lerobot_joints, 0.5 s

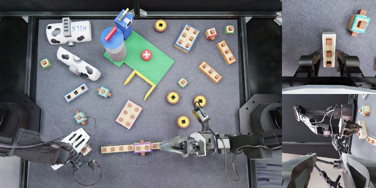R joints 22 -2 64 23 -68 78, -74 -72 189, -1 100 2, 1 2 -100, 44. L joints -20 -5 45 1 49 26, -84 224 32, 1 -2 -100, 70 -72 2, 31. Camera 2 -9 844, 12 0 -99, 0 -100 0
{"right_j1.pos": 22.0, "right_j2.pos": -1.9, "right_j3.pos": 63.7, "right_j4.pos": 22.8, "right_j5.pos": -67.9, "right_j6.pos": 77.8, "right_grip.pos": 82, "left_j1.pos": -20.5, "left_j2.pos": -4.6, "left_j3.pos": 45.0, "left_j4.pos": 1.2, "left_j5.pos": 49.0, "left_j6.pos": 25.6, "left_grip.pos": 58}

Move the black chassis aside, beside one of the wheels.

{"right_j1.pos": 21.2, "right_j2.pos": -5.1, "right_j3.pos": 53.1, "right_j4.pos": 21.4, "right_j5.pos": -42.5, "right_j6.pos": 65.8, "right_grip.pos": 95, "left_j1.pos": -20.5, "left_j2.pos": -8.5, "left_j3.pos": 43.7, "left_j4.pos": 1.0, "left_j5.pos": 53.1, "left_j6.pos": 25.6, "left_grip.pos": 99}
